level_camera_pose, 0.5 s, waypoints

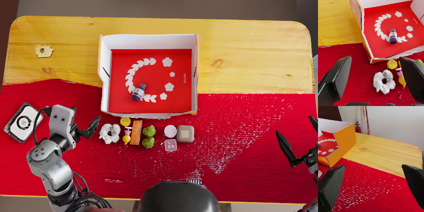R 286 664 73, -38 30 88, 92 5 38, 82. L -240 699 116, 35 62 71, 92 -9 -38, 68. Camera 842, -6 98 19, 100 6 0
R572666268462530588592505538082 L440675279535562571592491462068

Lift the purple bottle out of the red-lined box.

L453686288533569564591494459053
